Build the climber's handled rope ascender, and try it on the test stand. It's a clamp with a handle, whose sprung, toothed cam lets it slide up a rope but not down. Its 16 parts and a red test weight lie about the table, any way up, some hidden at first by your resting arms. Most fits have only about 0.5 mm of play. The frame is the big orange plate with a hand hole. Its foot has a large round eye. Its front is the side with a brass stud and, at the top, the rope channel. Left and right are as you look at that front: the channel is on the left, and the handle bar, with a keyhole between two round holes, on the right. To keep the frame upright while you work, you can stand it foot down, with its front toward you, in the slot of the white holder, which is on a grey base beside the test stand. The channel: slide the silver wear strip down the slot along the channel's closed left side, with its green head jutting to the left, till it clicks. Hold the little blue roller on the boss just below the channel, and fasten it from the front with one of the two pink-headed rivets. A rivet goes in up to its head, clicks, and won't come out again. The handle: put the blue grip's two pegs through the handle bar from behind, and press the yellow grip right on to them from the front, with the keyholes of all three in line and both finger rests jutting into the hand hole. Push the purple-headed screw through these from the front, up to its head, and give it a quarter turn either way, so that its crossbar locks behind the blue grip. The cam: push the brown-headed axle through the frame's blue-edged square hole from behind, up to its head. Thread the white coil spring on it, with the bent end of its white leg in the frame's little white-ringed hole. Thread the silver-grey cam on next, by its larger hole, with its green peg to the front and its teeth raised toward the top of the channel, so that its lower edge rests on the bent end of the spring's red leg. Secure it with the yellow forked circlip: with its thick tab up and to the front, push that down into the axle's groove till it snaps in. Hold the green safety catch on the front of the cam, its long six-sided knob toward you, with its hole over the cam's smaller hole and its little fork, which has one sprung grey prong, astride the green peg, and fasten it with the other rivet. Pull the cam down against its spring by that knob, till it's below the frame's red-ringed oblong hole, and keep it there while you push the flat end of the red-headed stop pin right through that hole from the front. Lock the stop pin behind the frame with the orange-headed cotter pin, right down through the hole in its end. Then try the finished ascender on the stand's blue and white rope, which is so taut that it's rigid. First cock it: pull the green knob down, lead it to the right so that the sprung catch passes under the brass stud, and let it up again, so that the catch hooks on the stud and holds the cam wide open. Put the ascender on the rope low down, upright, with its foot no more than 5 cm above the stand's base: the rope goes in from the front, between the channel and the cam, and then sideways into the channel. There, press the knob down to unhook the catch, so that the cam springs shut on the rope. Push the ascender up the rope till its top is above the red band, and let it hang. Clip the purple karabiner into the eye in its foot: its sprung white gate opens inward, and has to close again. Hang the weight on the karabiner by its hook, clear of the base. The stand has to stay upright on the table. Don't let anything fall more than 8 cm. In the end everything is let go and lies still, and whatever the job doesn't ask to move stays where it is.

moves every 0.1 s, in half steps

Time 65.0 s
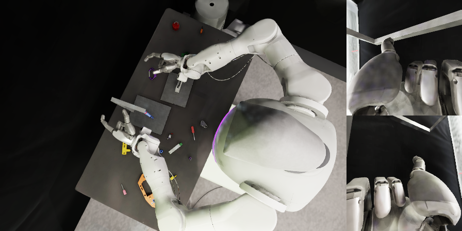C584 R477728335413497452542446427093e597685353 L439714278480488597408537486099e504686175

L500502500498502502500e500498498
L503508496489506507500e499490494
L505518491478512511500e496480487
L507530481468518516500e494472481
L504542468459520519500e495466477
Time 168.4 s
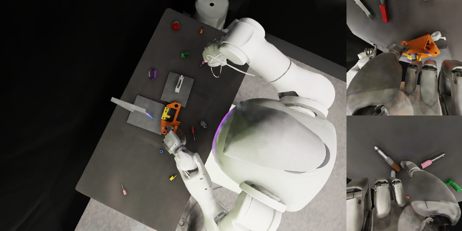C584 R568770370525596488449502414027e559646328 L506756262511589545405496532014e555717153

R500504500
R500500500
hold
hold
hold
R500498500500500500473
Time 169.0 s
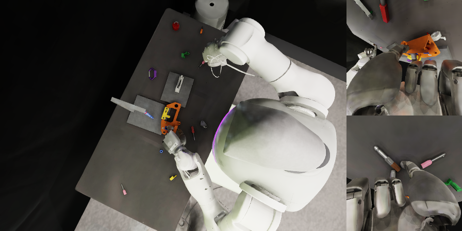C584 R568770370525596488449502414020e559645328 L506756262511589545405496532014e555717153

R500498500500500500473
R500500500500500500490
R500500500500500500490
R500500500500500500490
R500502500
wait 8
R500478500
R500456500
R498448502
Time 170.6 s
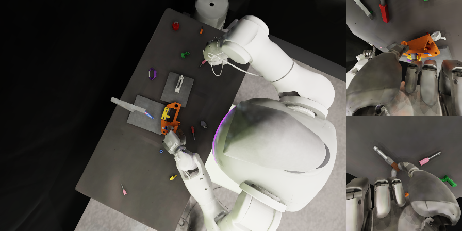C584 R568766370525596488449502414013e559642327 L506756262511589545405496532014e555717153

R500448502
R500470502
R500492500
hold
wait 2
L500488498
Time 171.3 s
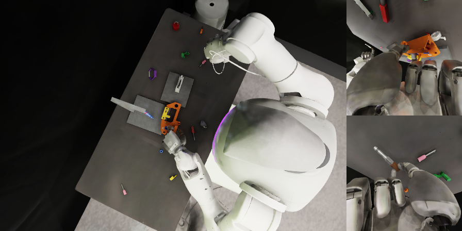C584 R568759370525596488449502414013e560636325 L506756262511589545405496532014e555717153

L502476498
L504468499
L506462497
L509456495
L511452495
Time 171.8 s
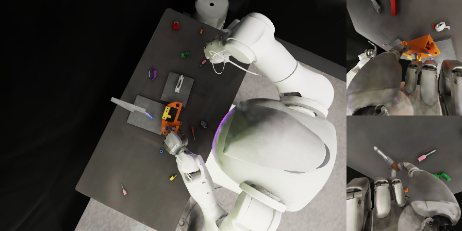C584 R568759370525596488449502414013e560636325 L508746261511589545405496532014e556716151

L511448493e524508505
L511448493e529512510
L506472497
L500494500
hold
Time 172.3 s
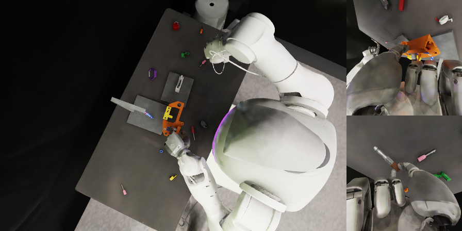C584 R568759370525596488449502414013e560636325 L509738260511589544405496532013e560717152

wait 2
L508500503504500497490e506498497
L525500509514500484490e517498494
L546498516528498469490e532496490
L556494518539494461490e544492486
L554486515546490454490e553490483
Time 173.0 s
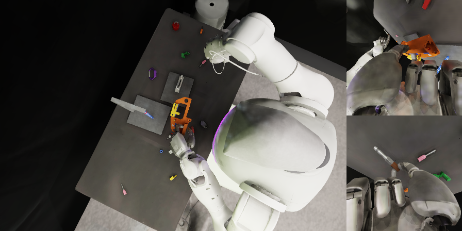C584 R568759370525596488449502414013e560636325 L518737263527574562405509531014e565716150

L542478506549482450490e557486483
L525474493549474450490e561480482
L508476483545468451490e559478484
L493484473538464457490e552476485
L484494466531464466490e546476488
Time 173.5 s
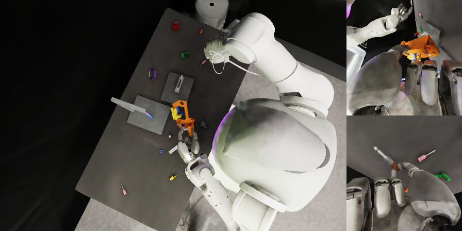C584 R568759370525596488449502414013e560636325 L522731259527522594411543516014e581711145

L484500468520472474490e534480490
L489500478510484485490e519488494
L495500493504494497490e506496499
hold
hold
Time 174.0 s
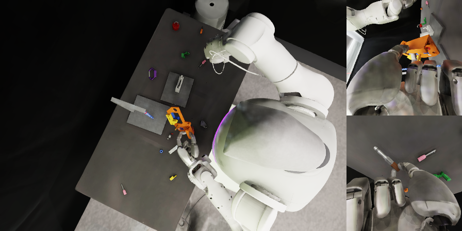C584 R568759370525596488449502414013e560636325 L520732255519513597414550510013e585708144

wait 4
L491494495502498500490e497496496
L468478480510490503490e484490484
L438460462517480506490e469480472
L416448447519472509490e456472464
L405438437521468511490e448466463
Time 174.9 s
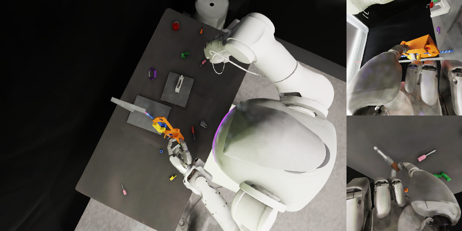C584 R568759370525596488449502414013e560636325 L505722246500499600410545501013e578704138

L406436435519468513490e446462465
L415444438515470512490e451464471
L436454451509476509490e462470479
L462472471505486507490e478482487
L487490490e491492495
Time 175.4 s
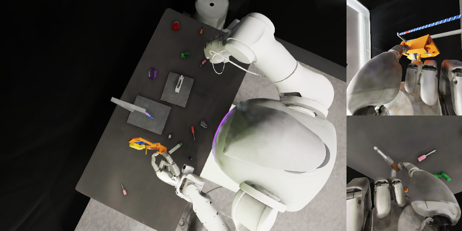C584 R568759370525596488449502414013e560636325 L488710233480488597408537486013e568697132

hold
hold
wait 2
L508520499495498505490e500500500
L534560499484494516490e502502500
L560584502476494527490e506504503
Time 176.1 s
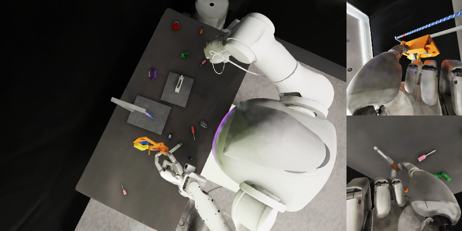C584 R568759370525596488449502414013e560636325 L492716233478492597407531482013e568697132

L560568504481500522490e504504503
L528526502493502509490e502500500
L504506501
L500502500
hold
